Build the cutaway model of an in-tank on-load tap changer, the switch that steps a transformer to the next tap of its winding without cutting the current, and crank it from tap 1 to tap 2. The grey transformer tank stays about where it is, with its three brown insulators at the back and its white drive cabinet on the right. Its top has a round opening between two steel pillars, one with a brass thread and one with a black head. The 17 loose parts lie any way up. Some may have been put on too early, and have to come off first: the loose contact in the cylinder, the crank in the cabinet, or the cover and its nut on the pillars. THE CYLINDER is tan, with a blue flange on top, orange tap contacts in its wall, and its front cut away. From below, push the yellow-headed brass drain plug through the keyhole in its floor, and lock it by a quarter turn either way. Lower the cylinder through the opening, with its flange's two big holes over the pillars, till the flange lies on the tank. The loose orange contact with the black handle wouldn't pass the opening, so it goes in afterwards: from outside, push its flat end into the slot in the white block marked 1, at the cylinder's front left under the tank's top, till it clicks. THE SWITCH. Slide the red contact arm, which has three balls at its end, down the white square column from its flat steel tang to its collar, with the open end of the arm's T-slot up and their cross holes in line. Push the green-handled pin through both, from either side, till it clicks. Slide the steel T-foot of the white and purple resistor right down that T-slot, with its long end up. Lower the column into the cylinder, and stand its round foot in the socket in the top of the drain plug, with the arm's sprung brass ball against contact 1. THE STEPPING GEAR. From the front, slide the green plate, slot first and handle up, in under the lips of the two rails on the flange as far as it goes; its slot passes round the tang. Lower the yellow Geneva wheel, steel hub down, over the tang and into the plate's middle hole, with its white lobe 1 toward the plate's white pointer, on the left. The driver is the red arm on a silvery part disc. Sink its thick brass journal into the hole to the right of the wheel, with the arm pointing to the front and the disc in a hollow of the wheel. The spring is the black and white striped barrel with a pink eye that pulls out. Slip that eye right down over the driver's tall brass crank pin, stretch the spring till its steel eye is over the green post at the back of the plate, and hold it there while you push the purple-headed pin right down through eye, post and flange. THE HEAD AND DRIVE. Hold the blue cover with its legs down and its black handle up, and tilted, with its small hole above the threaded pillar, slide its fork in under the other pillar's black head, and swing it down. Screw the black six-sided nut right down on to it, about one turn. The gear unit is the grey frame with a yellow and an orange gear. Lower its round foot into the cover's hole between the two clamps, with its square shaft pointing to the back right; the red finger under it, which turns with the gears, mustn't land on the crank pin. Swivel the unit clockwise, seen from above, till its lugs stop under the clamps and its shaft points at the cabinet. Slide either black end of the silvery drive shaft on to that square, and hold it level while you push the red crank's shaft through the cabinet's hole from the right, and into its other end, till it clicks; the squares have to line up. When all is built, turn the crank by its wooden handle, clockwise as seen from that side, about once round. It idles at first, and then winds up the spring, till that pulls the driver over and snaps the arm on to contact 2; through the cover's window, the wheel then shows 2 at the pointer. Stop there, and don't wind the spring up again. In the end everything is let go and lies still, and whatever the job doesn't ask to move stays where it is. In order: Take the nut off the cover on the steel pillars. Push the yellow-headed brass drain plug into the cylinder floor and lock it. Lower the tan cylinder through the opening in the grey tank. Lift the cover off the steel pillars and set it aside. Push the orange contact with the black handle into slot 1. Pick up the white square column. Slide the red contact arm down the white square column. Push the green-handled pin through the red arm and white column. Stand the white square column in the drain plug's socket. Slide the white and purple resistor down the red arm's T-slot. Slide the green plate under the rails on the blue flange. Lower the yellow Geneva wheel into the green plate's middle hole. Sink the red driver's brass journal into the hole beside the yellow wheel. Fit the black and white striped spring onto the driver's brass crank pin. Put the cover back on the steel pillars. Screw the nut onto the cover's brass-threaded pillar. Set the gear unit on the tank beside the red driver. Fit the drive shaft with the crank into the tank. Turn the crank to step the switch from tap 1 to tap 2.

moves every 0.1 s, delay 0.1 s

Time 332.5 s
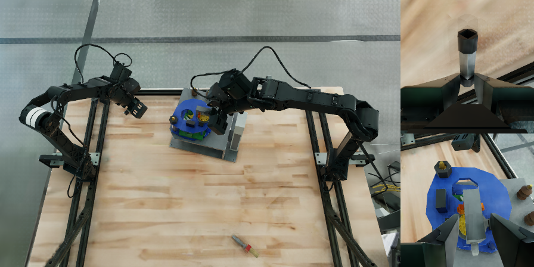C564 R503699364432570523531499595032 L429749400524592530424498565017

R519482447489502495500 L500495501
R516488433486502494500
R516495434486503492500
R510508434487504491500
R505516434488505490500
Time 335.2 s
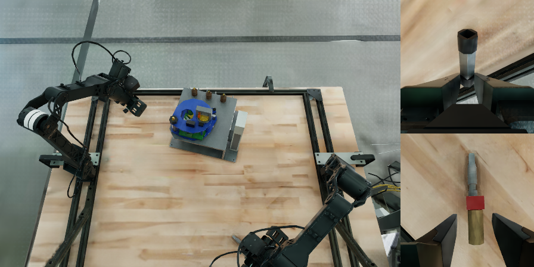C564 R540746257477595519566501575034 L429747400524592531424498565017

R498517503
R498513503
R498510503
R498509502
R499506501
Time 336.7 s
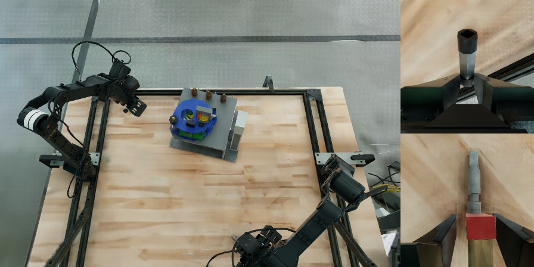C564 R538756260476595522564499577034 L429747400524592531424498565017

R500500501500500500466
R500500500499500500479
R500500499499500500484
R501500500500500500484
R501500499500500500484
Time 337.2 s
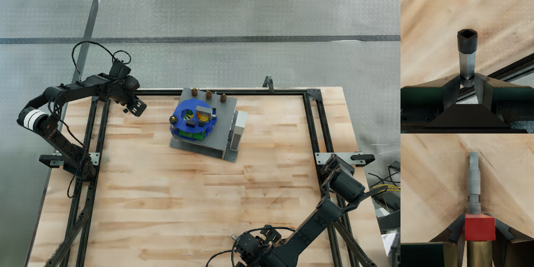C564 R538756260476595521564499577017 L429747400524592531424498565017

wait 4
R500494500
R500487500
R498475504
R496467508
R486461525497501500490 L510491505503503499490
R477459541496502500490 L521483509506505498490
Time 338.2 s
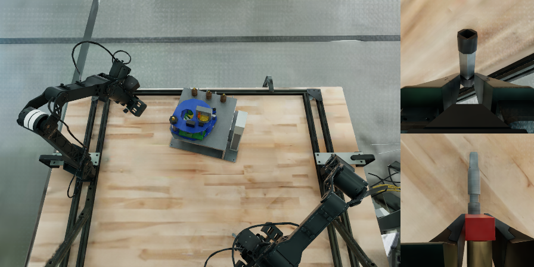C564 R537746262476595521564499577017 L429747401525592531424498565017

R477459552496502501490 L537468516511509497490
R481459553496502502490 L548459518514512496490
R485460554496502503490 L553453516515512495490
R487461555496501503490 L553453512514512495490
R494461557497501503490 L553452506513512494490
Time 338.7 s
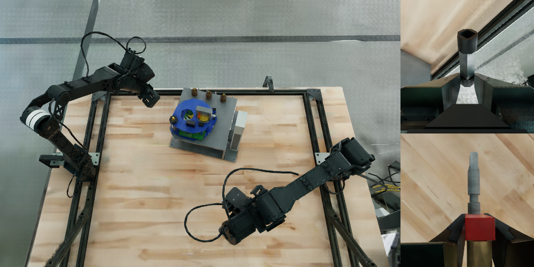C564 R526726287475596514567507574017 L450730408537582543436488576017

R498461557498501504490 L552452502513512494490
R504462558499502505490 L551450496513511494490
R508463558499502505490 L550449493513511493490
R514465558500501506490 L548448488512511492490
R518467558501501507490 L546448485511510492490
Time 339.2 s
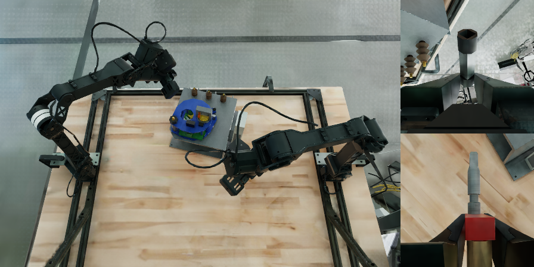C564 R526707315468594511569515571017 L475705408554567551451476584017

R523470558502501507490 L545448480511510492490
R527473557503502507490 L543448477511510492490
R530479558505502508490 L542450471511511493490
R531484559506502509490 L541451467511510494490
R526501561509502508490 L539453462511510494490
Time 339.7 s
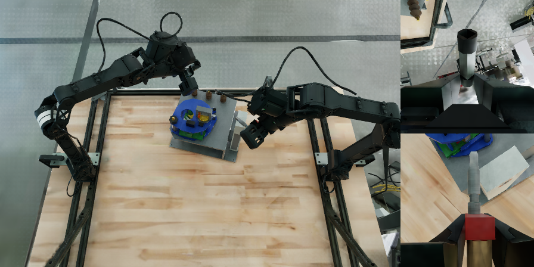C564 R538694345457589516568521570017 L498680397571549550463466586017

R522515562510503508490 L537455459510510494490
R516520548509502505490 L537464453511510497490
R513515536507502504490 L538472449512509500490
R506507516504500502490 L534503453513507510490
R503502506 L530530458514504519490
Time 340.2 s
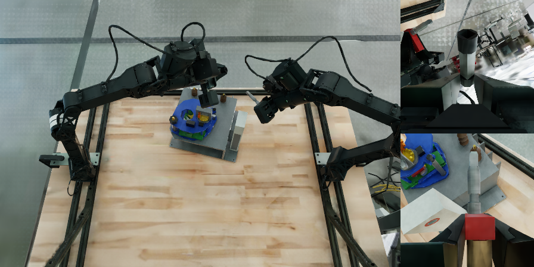C564 R547700369449581528569519570017 L518663374581537545476450583017

R500499499 L519555471513501526490
L510564481513499528490
L504567486514499528490
L502566485515500528490
L502544490509501518490
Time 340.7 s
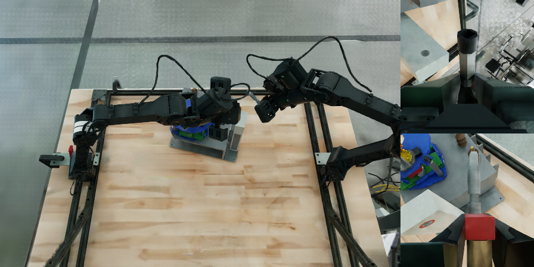C564 R547700369448581528568519571017 L525691361561558555507428569017

L503523496503500506490
L502507500
L501502499
hold
hold
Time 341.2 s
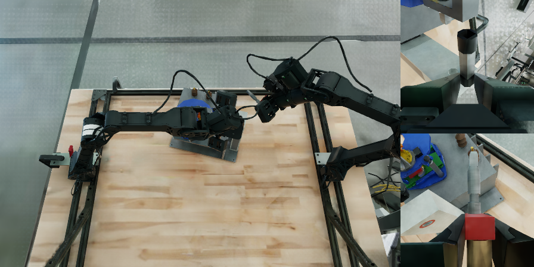C564 R547700369448580528568519571017 L526701360555561557515425565017

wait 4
L501501500
L501503501501501501490
L501505500
L501507500
L501506500501501500490
L502506500
L502506500
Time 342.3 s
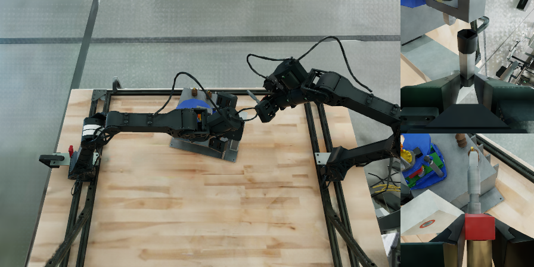C564 R547700369448580528568519571017 L526703360555561557516425564017

L501505500
L500507500
L500503500
L500504500
L501505500
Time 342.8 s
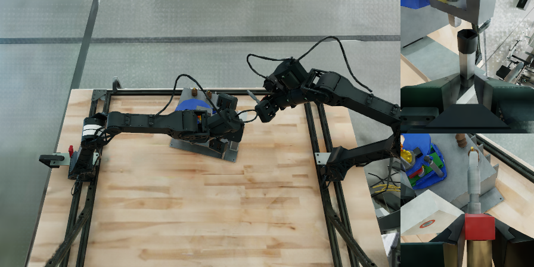C564 R547700369448580528568519571017 L527705360555560557517424563017

L501506500
L500504500
L500504499
L500506500
L501507500
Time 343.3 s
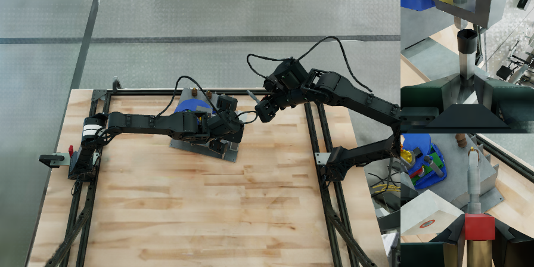C564 R547700369448580528568519571017 L527707360555560557517424563017

L500505500
L498502500
L496501501
L496501500
L496500501
